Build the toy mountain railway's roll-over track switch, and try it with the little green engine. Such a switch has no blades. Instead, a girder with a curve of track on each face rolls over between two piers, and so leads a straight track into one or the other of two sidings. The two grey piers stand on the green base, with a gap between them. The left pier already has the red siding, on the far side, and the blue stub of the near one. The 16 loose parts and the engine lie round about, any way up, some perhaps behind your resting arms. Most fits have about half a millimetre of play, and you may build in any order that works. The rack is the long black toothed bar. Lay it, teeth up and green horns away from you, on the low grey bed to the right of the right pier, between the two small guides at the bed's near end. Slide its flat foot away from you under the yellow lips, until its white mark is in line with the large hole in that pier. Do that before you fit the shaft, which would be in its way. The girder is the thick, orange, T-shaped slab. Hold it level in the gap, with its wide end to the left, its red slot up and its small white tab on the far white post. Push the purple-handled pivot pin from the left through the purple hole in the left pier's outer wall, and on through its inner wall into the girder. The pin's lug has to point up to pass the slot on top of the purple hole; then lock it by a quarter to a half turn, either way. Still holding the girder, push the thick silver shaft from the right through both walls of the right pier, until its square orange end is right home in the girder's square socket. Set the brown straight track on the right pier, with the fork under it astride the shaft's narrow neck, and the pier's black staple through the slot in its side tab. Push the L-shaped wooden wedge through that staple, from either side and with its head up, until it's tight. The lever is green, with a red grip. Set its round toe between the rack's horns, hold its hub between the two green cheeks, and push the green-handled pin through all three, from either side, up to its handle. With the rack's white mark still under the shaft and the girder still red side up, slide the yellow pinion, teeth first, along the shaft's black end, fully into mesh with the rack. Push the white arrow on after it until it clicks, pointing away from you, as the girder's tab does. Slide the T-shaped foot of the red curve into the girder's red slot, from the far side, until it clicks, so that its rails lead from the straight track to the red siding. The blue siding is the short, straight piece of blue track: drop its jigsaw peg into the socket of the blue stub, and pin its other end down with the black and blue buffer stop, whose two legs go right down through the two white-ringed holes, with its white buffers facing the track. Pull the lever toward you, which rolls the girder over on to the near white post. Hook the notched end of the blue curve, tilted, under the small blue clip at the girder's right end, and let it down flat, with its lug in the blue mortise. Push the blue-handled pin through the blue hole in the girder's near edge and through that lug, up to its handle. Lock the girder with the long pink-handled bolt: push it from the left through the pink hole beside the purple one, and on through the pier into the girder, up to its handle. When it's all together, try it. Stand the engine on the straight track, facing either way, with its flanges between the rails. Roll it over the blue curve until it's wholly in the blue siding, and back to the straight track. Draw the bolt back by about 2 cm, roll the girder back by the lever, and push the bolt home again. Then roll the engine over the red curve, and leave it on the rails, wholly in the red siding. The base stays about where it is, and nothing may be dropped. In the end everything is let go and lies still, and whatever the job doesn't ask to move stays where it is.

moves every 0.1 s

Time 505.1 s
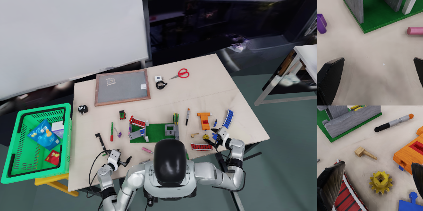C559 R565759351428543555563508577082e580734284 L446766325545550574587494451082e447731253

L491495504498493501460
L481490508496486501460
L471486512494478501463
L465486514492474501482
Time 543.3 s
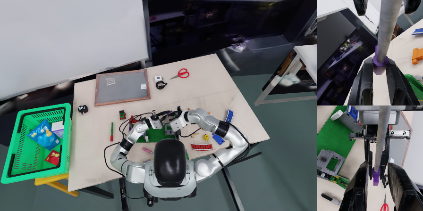C559 R507712355432566533461430560024e577685316 L510723368589493545536571439014e443735311

R494509507
R495509506
R495508505
R497507505500501499500
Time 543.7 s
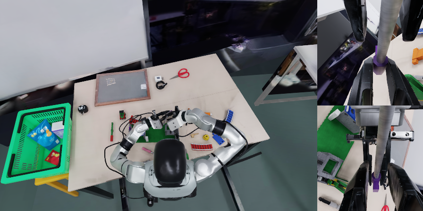C559 R505714357432566533462430560024e575686319 L510722368589493545536571439014e443735311

R497507504
R497507504
R497506504
R498505503
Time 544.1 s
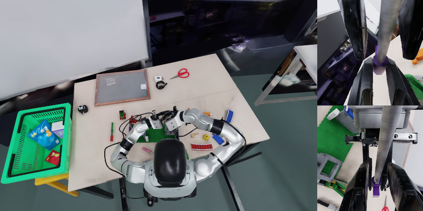C559 R503716358433566533461430560024e574687320 L510722368589493545536571439014e443735311

R500504503
R501503502
R501502501
hold
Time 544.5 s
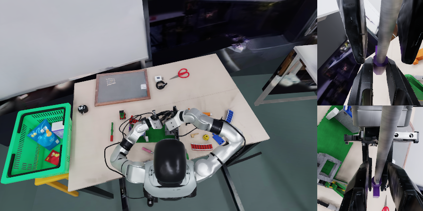C559 R503716358433566533461430560024e574687321 L510722368589493545536571439014e443735311

R501502500499501500476
R501501500499501500476
R500501500499500500490
R500501500500500500493
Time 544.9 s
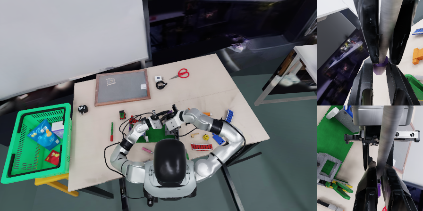C559 R503717358433566534461430561008e574687321 L510722368589493546537571440014e443735311

R500500500500500500493
R500500500500500500493
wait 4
L500501500500500500516
L500501500500500500516
L500501500500500500513
hold
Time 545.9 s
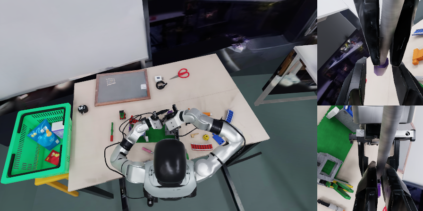C559 R503717358433567534461431561008e574687321 L510722368589493545536571440029e443735311

hold
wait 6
L492501496
L485502492
L477498486504501503500
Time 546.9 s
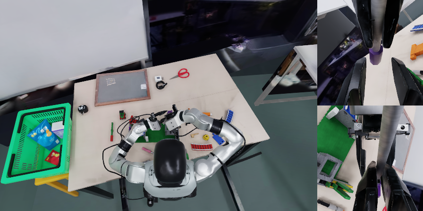C559 R503717358433567534461431561008e574687321 L506725366589495546535572440029e440735308

L475492482509502506500
R501499496503495496493 L473489477516503513514
R502497493507489493493 L473488474520505518514
R505497489513481488493 L479492472523507522508
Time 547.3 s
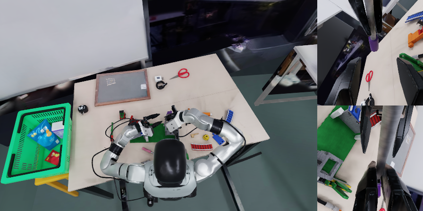C559 R503716356434568531453430554008e574687321 L496723359590503542519586452042e433729301

R507497488516476485493 L486496473524509524500
R508501486518471483493 L496503477521510523500
R509505485519470481493 L502509481517509521500
R509510485520469481493 L507512486512507516500
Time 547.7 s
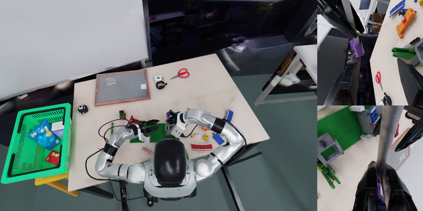C559 R506717351438575523427434517008e574686320 L494724352592519534491596473043e430724299

R509514484520469481493 L509512491509506513500
R509519484520469481493 L506508496505503507500
R509523484520469480493 L502505498501501503500
R509526485518471482493
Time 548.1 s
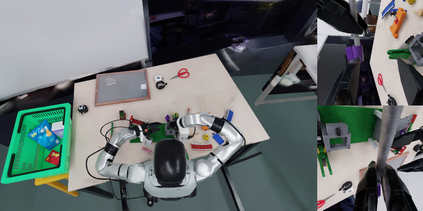C559 R508723346447582521416453473008e574687321 L496726350592524532482596480043e430724300

R507527484516473483493e498510507
R506523488512480487493e498511507
R505518491510484490493
R504509496506492494493
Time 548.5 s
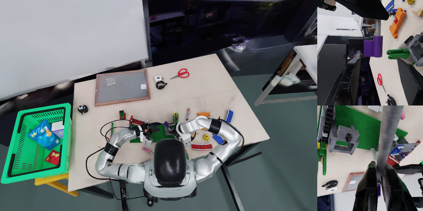C559 R510730342454586521420471447008e573689323 L496727350592525532481596480043e430724300

R502506497502496497493
R500503498
R500502499
R501502499
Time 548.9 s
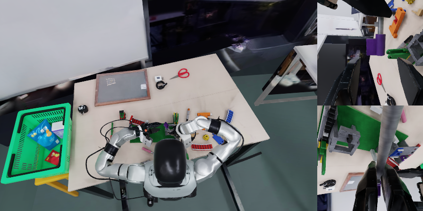C559 R510731342455587521421472445008e573689323 L496727350591525532481596479043e430724300

R501502499
hold
hold
L508501503
L513503505499500501500
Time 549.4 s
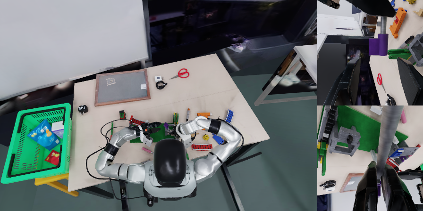C559 R511731342455587521421472445008e573690323 L497726350592524532482596479043e430724300

L515504505
L512507505
L511506504
L510505503
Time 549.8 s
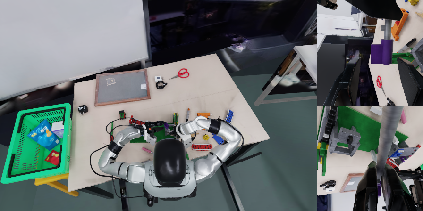C559 R511731341455587521421472445008e573690323 L501727352592525532482596478043e432726303

L508505503
L508504503
L508504503
L507504503
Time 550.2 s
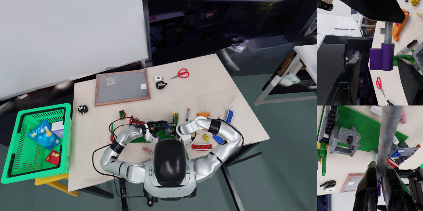C559 R511731341455587521421472445008e573690323 L504728353591525532482596477043e434728305

L506503502
L503502501
L502501501
L502501500
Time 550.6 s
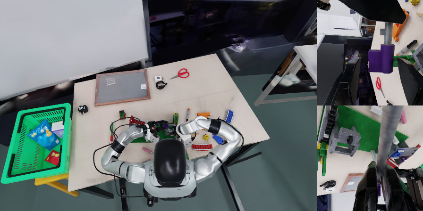C559 R511731341455587521421472445008e573690323 L505728353591525532481596477043e434728306

hold
L502501500501500501460
L501500500501500501460
L501500500500500501472
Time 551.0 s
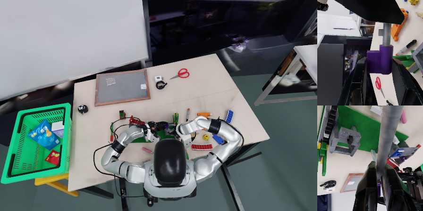C559 R511731342455587521421472446008e573690323 L505729353591526532481595477027e434728306

L501499500500500500475
L500500500500500500474
L500500500500500500475
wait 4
R500500500500500500516
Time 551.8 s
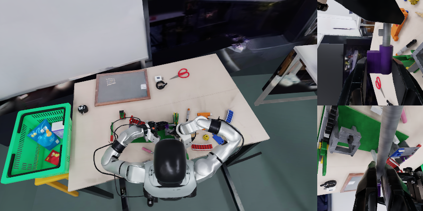C559 R511731342455587521421472446009e573690323 L505729353591526532480595478027e434728306

R500500500500500500516
R500500500500500500512
hold
hold
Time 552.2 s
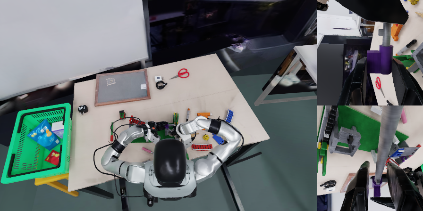C559 R511731342455587521421472446023e573690323 L505729353591526532480595478027e434728306

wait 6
R504491498
R509482495
R507465498498503504500
R502455504497506508500
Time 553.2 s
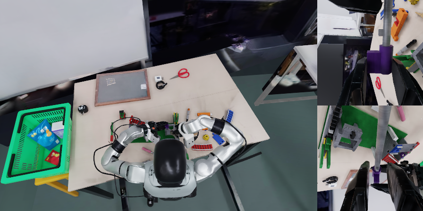C559 R513724341455586522420472446023e574686320 L505729353591526532480595478027e434728306

R494444514493512515527
R490438521489517519527
R488441529483522523514
R488448533479524525500
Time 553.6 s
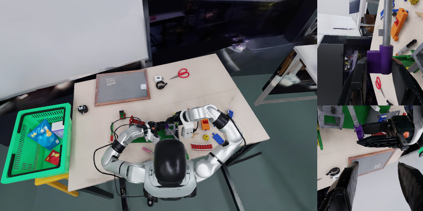C559 R509704348442578522420450467049e571682320 L505729353591526532480595478027e434728306

R490465537475525525500
R491477537474525524500e489509514
R492494535471525522500
R492504533470524520500
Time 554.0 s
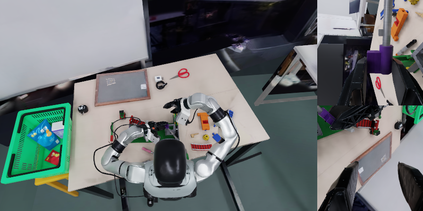C559 R505700360429568517433427510049e567685325 L505729353591526532480595478027e434728306

R490514529468522519500
R489524527466520517500
R487532523465519516500
R485536519465518515500
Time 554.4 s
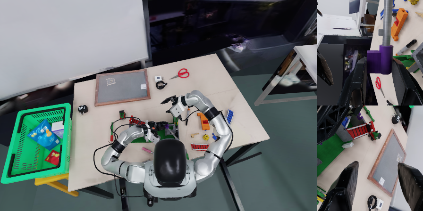C559 R501711368420559508454431555049e564693330 L505729353591526532480595478027e434728306

R482540513464516513500
R480543509463514512500
R476544503462513511500
R474544499462512511500
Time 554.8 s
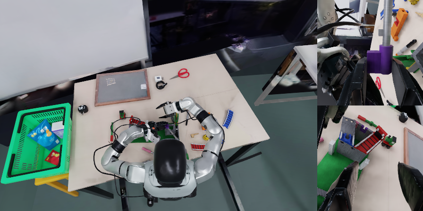C559 R492729369413549494472461588049e557705334 L505729353591526532480595478027e434728306

R473539495465510510500
R474535493468509508500
R480525494476507506500
R485517495481505504500e484519498
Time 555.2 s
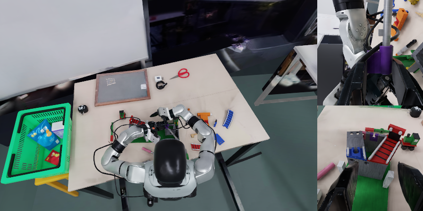C559 R482742365408537486482494598049e550715335 L505729353591527532480595477027e434728306

R493507499490503503500
R497501502497502501500
R500498502
R499498500
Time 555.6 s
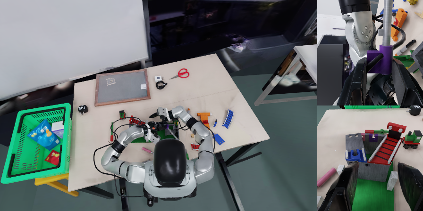C559 R481743365407535486485500599049e548718334 L505729353591527532480595477027e434728306

R499498500
R499498499
R499498499
R499498499
R499498499
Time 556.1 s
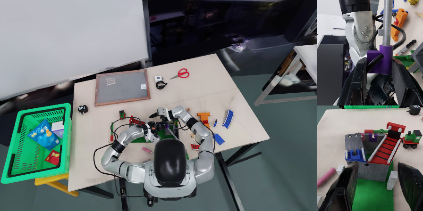C559 R482743365407535487486500599049e548718334 L505729353591526532480595478027e434728306

R499498500
hold
hold
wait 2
L489495497500498498490
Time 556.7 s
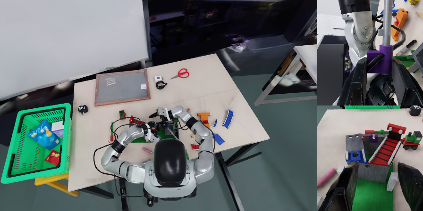C559 R481743365408535486485499599049e548718334 L505729353591526533480595477027e434727305

L478491494499496497490
L463481489498493495490
L456472486499492493490
L451465496504490493490
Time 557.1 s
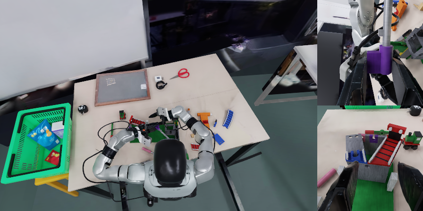C559 R481743365408535486485499599049e548718334 L491725350588525541487595472027e428721295

L450459507509489493490
L445463521512486496490
L441470528513485499490
L437481529512483502490
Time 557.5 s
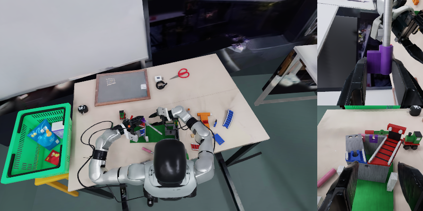C559 R481743365407535486485499599049e548718334 L474714356582515556494598482027e426718290

L434490526511482503490
L432502521508480506490
L430507517507480506490
L431514511503479506490
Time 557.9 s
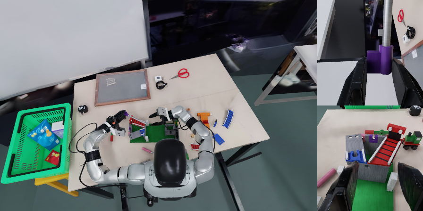C559 R481743365407535486485499599049e548718334 L448713365564510577493599493027e427720290

L431520506501479506490
L436531501497479505490
L439538498494480504490
L448546496492482502490
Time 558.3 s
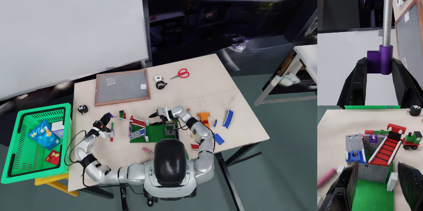C559 R481743365407535486485499599049e548718334 L426723365542514590491599489027e428722290

L455551494489484501490
L469550494489488501490
L479544494489492501490
L488536496491495500490
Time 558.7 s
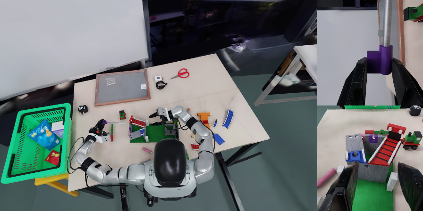C559 R481743365407535486485499599049e548718334 L415738363529523593494597477027e429725291

L492532496491496500490
L496538496490497499490
L496544496489496499490
L497542496489497499490
